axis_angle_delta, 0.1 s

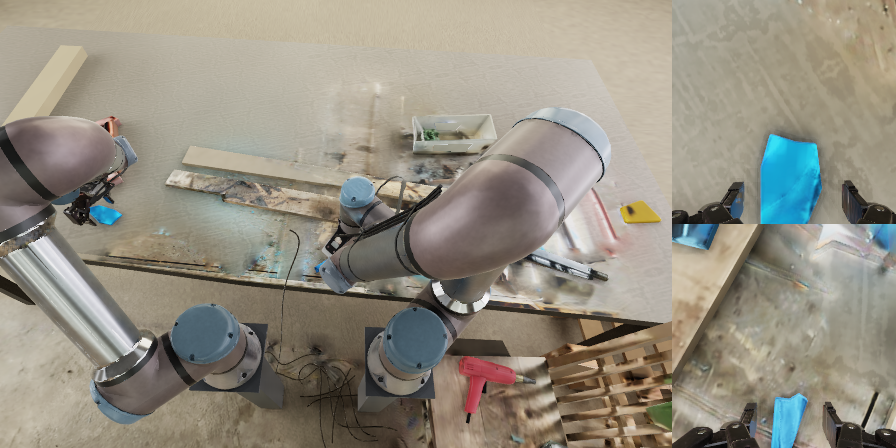R 300 -89 22, 0 0 -100, -95 -30 0, 59. L 415 682 18, 0 0 -100, -96 28 0, 82. Camera -189 -41 976, 53 0 -85, 3 -100 2

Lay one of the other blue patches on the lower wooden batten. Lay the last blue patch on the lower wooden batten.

right position: -0.1 -0.1 -0.5; rotation: -0.50 0.52 -0.69 0.1; gripper: 5.9
left position: 0.0 -0.2 -0.4; rotation: 0.00 -0.01 -1.00 0.4; gripper: 8.2
